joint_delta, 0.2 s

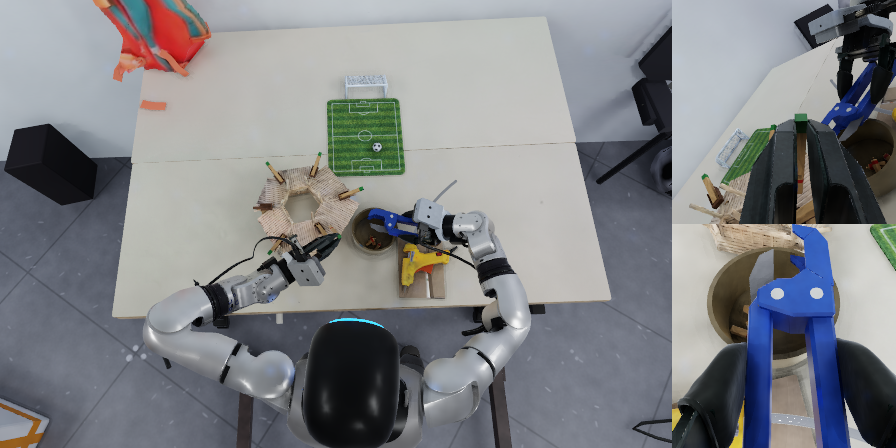R joints -62 -53 48 30 38 6 65, 344 -97 80, 15 80 -59, 98 -17 1, 46. L joints -97 92 -117 -35 -37 -22 23, 271 53 193, 63 -77 -5, -64 -48 -60, 6. Camera 26 35 998, 32 2 -95, 6 -100 0

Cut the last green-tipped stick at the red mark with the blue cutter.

R500500500499500501500497 L558373611479387607648494
